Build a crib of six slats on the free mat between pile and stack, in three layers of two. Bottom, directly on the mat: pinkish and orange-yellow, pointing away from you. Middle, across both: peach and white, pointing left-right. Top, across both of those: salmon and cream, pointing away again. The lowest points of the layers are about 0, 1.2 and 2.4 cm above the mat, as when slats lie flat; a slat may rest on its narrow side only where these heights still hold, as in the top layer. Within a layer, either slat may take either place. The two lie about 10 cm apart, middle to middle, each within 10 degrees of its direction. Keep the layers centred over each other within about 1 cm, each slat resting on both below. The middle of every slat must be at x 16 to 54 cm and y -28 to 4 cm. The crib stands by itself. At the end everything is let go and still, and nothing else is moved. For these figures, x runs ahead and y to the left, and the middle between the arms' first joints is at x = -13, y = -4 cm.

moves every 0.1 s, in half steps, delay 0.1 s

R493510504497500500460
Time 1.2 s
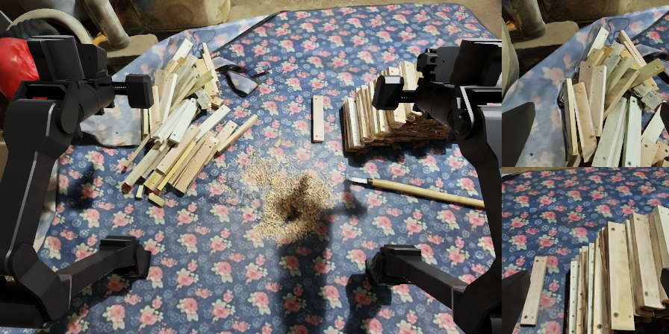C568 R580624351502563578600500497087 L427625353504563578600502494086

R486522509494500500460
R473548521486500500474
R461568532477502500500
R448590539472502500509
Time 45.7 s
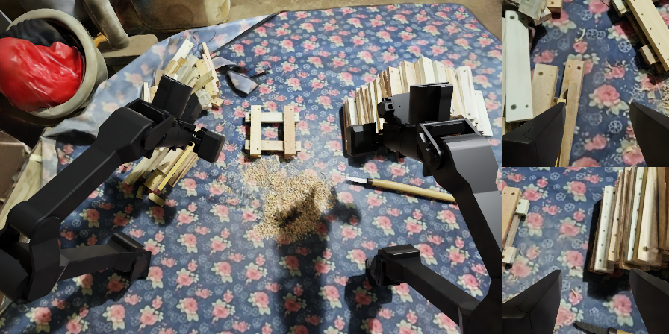C568 R569646335493579561599498513045 L463657336522587544589501454044

hold
hold
hold
hold
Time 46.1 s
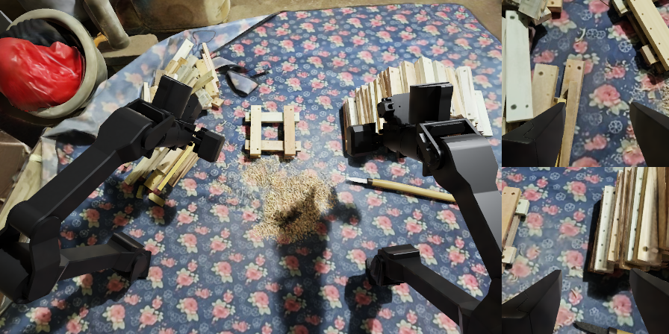C568 R569646335493579561599498513045 L463657336522587544589501454044

hold
hold
hold
hold
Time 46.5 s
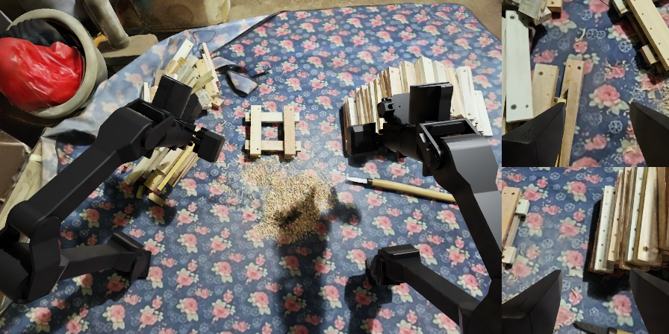C568 R569646335493579561599498513045 L463657336522587544589501454044

hold
hold
hold
hold
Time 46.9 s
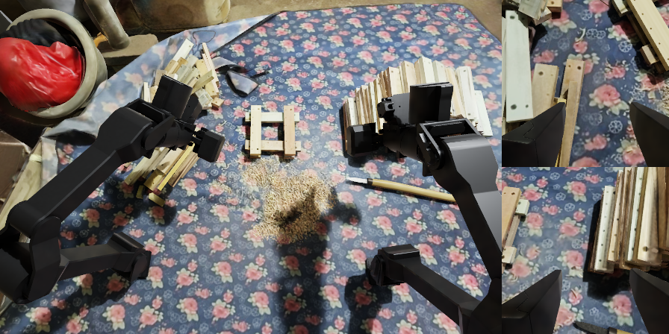C568 R569646335493579561599498513045 L463657336522587544589501454044

done
